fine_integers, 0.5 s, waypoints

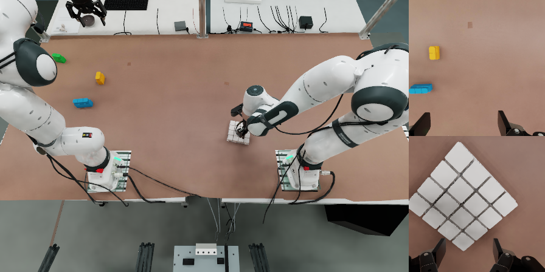R 152 -252 60, -14 -9 -99, 53 -85 0, 69. L 544 496 444, -10 -1 -99, 7 -100 0, 89. Camera -300 -8 1109, 39 0 -92, -1 -100 -1
15154,-25174,6037,29663,8595,-2422,6935,54421,49620,44445,31296,1159,-1631,8929

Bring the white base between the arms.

12503,-25283,2295,29533,8845,-2583,6901,54421,49619,44450,31297,1158,-1630,8931
